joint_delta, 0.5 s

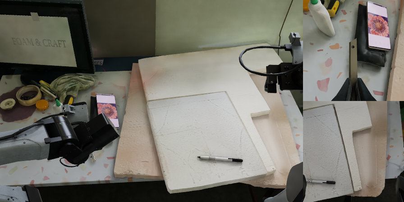R joints -12 78 99 -84 -7 -11, 280 -348 301, 46 2 -89, 2 -100 -2, 98. L joints -57 63 44 -52 -45 -67, 215 193 144, 72 19 -67, 28 -96 2, 8. Camera -266 -30 844, 66 4 -75, 5 -100 0

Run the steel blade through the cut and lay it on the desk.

R607513496496526652487 L462518433806441817492
